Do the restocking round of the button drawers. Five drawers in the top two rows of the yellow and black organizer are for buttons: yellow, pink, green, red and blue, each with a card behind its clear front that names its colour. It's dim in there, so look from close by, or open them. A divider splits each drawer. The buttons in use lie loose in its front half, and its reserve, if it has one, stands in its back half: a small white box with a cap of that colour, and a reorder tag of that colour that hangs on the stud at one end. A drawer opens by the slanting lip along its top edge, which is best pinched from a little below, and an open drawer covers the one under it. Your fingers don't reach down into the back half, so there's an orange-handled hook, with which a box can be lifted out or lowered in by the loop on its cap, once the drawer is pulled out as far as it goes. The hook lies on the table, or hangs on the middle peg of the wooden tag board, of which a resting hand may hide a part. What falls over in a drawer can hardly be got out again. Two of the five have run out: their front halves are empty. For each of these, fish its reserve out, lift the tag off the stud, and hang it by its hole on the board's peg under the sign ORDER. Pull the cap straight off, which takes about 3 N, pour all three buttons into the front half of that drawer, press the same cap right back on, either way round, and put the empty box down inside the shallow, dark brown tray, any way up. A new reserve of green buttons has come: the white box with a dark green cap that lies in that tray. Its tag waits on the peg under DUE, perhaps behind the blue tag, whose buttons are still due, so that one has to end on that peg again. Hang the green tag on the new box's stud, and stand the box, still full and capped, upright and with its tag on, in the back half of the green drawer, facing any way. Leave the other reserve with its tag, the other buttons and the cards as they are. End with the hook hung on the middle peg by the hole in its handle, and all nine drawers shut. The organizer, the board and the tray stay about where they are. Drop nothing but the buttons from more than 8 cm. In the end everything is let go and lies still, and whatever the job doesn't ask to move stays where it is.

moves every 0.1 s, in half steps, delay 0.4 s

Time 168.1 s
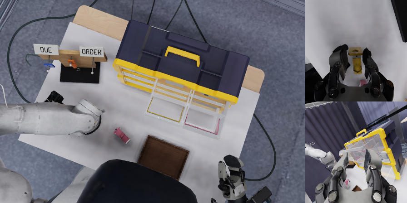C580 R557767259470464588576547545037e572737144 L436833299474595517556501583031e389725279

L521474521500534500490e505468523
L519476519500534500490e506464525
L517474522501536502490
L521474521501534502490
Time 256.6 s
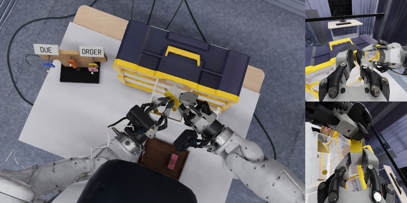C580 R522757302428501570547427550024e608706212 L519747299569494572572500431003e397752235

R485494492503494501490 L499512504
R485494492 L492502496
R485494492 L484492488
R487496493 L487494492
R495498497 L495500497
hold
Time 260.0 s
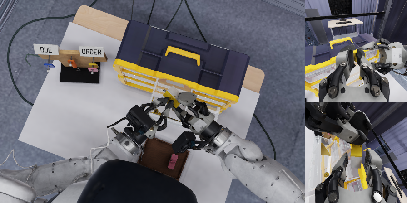C580 R520756301426500567546427550038e608706212 L518748299569495572572500431003e397751235

R511506507
R511506507
R511506507
R511506507
R510504505
R510504505
R508504504
R508504504
R508502504
R508502504
R508504504
R508504504
R508502504
R507502502
R507502502
R505502503
R505502503
R505502503
R505502503
R505502503
R505502503
R505502503
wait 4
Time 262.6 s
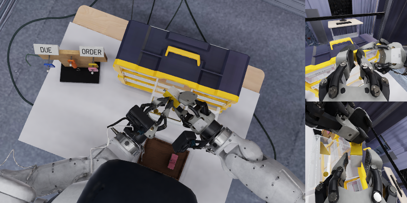C580 R520756301427500568546427550038e608706212 L518747299569495572572500431003e397751235

R517500482 L496494495
R535500466 L493490492
R540500456 L488492483500502500498
R538498454 L488496475499506503498
R526498464 L485508452498514507498
R516496472 L481516435499522511498
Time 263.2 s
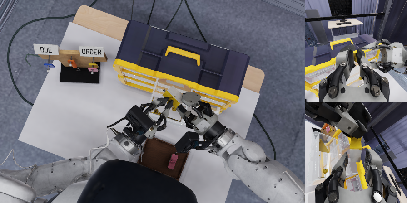C580 R524757300427500569546426549038e609705210 L518746298569494572572500431003e396751235

R508494479 L481520435499522511498
R505496484 L482520436500524513498
R501496485 L481522433500526513498
R500496485 L481520441499522511498
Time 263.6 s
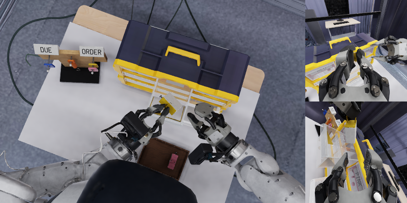C580 R532757293428501569547427549038e611703201 L515746294572496569569502428003e391748234

R496496489 L484530442498524513498
R495496491 L484538438497528518498
R493496492 L490528461498518513498
R492496494 L493534471498520513498
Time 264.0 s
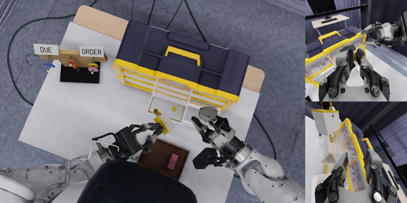C580 R535757290428501569547427549038e612702197 L511750279584503554553508416003e379739237

R490496495 L492548463499528517498
R490496495 L490562470501530523498
R490496495 L495566477499530523498
R490496495 L498568486501528523498
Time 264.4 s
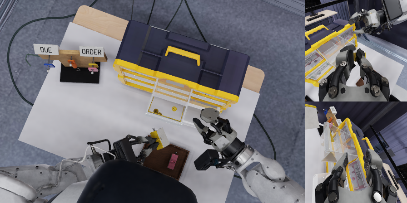C580 R536757290428501569547427549038e612702196 L508755270590511541540511409003e373733240

R494498495 L499570492501528523498
R497498499 L501574496501528523498
R497500499 L504572501501528523498
L503542503500516515498
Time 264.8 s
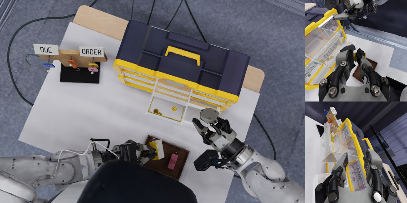C580 R535757289428500569547427549038e612702196 L507766263595525520518513402003e371729245

L506542505502516512498
L505564494500524519498
L503546503500514515498
L505542503500516513498
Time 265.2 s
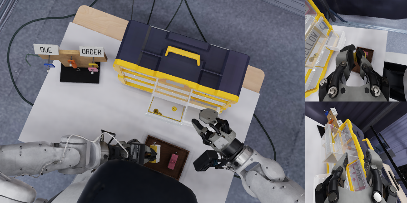C580 R535757289427500568546427550038e612702196 L507782260591541499493514401003e375732252

L503562495498526520498
L504546505500516515498
L506546506500514513498
L504564499498522520498
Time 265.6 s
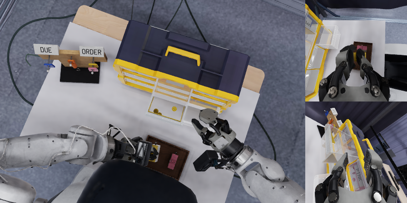C580 R535756289427500568546427550038e612702196 L508792260585551488479512403003e380735256

L503550503499516515498e539514530
L506548506500514513498
L503562501499518515498
L505556503500514513498
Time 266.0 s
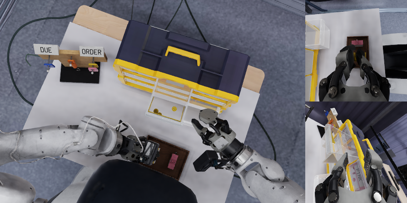C580 R535757289427500568546427550038e612702196 L508803259576560475463507407003e387739260

L504546505500508506498
L503540501
L498536501
L499528498501502502498e515498514
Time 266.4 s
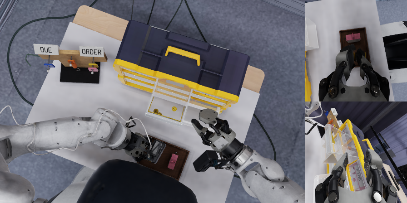C580 R535757289427500568546427550038e612702196 L508813259567566466453502412003e394742265

L502522499e514496519
L501518502
L501516502501502502498
L501516502
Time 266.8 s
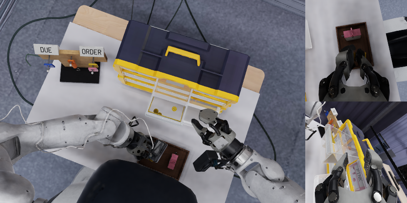C580 R535757289427500568546427550038e612702196 L509822259564568464450501414003e399744266

L502514499
L499516498
L500510500
L500506500
